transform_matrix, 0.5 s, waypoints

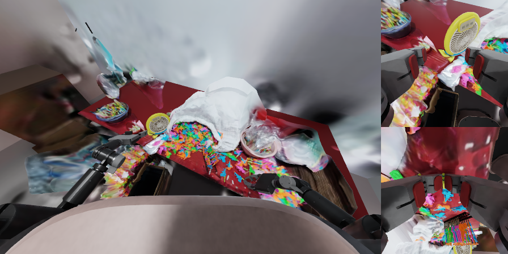R 302 -491 14, 27 23 -94, -66 75 0, 11. L 614 428 267, 75 3 -66, 3 -100 -1, 106. Base. Camera 79 -2 1006, 63 -1 -77, 0 -100 2
right matrix: -0.705 -0.657 0.267 0.302 -0.615 0.754 0.230 -0.491 -0.353 -0.002 -0.936 0.014; gripper: 0.011
left matrix: 0.658 0.027 0.753 0.614 0.010 -1.000 0.027 0.428 0.753 -0.010 -0.658 0.267; gripper: 0.106
base: 0.000 0.000 0.000

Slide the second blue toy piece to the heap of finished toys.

right matrix: -0.710 -0.655 0.259 0.218 -0.614 0.756 0.228 -0.505 -0.345 0.003 -0.939 0.012
left matrix: 0.658 0.026 0.752 0.615 0.009 -1.000 0.027 0.427 0.753 -0.011 -0.658 0.267
base: 0.000 0.000 -0.001
